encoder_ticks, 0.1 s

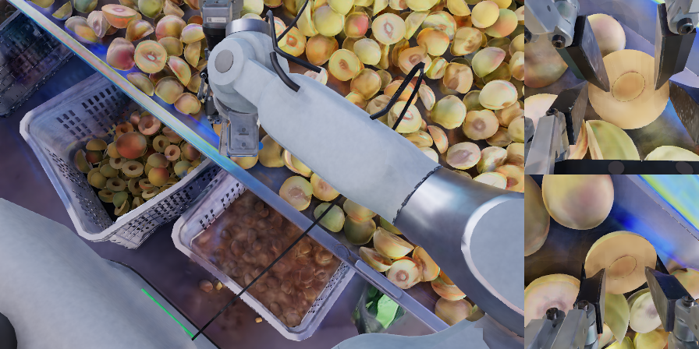R joints -136 -73 102 103 -21 38 -47, 398 108 442, 9 29 -95, -64 75 17, 35. L joints 131 57 -72 -80 -56 -31 74, 400 109 427, -47 -40 -79, -64 77 -1, 63. Camera 169 -163 1160, 24 20 -95, 63 -78 -1
497,1222,3210,3221,1805,2477,1512,35,3539,2695,1229,1139,1413,1696,2892,63

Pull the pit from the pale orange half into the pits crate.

506,1219,3194,3223,1802,2469,1526,35,3539,2695,1229,1139,1413,1696,2892,60
